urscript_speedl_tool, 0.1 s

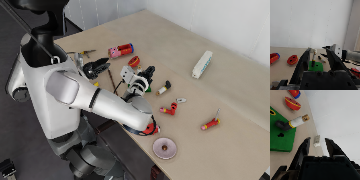R 64 519 663, 43 11 90, 36 -93 -5, 42. L -114 482 678, 88 -40 25, 22 -13 -97, 42. Camera 624, 0 69 73, 100 0 0

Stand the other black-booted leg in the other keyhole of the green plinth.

speedl(in_tool([-0.021, 0.012, 0.011, -0.15, -0.40, 0.55]), a=5) # right
rq_move(120) # right
speedl(in_tool([0.000, 0.000, 0.000, 0.00, 0.00, 0.00]), a=5) # left
rq_move(124) # left
